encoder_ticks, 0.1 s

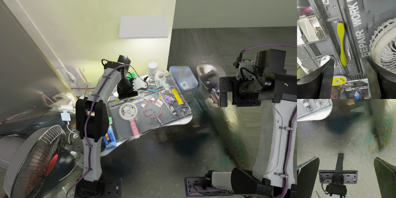R joints -11 85 110 -88 -6 -10, 273 -296 305, 47 1 -88, 1 -100 -1, 87. L joints -13 131 117 -69 13 70, 447 140 66, 5 -24 -97, -99 -11 -2, 50. Camera -11 14 860, 48 0 -88, -2 -100 -1
1919,3021,3304,1051,1983,1929,87,1895,3543,3376,1259,2193,2842,50

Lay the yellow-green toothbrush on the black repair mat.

1919,3021,3304,1051,1983,1929,87,1835,3462,3388,1190,2185,2780,50
